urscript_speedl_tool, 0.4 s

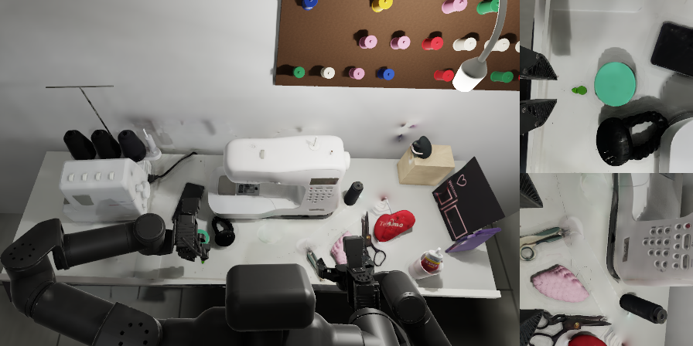R 257 1077 268, -3 82 58, 100 -3 9, 108. L -179 1139 285, 0 100 0, 100 0 5, 25. Camera 1243, 1 89 46, 100 -1 0

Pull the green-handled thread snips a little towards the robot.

speedl(in_tool([-0.016, -0.019, 0.038, 0.07, -0.17, -0.14]), a=5) # right
rq_move(44) # right
speedl(in_tool([0.000, 0.000, 0.000, 0.00, -0.01, 0.00]), a=5) # left
rq_move(197) # left
